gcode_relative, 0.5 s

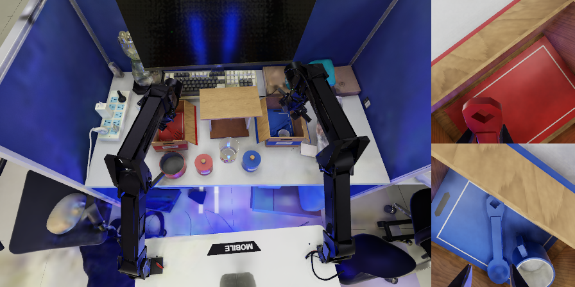R 500 -266 105, 11 -9 -99, -87 -49 -5, 29. L 503 240 104, 25 33 -91, 80 -60 0, 17. Camera 36 48 833, 44 -2 -90, -7 -100 -2

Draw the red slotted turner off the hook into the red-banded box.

T1 G91 G1 X-64.5 Y44.4 Z25.4 A-3.1 B-2.7 C27.3 S36.2
T2 G91 G1 X-4.0 Y2.2 Z-40.5 A-7.7 B6.0 C-0.1 S0.0
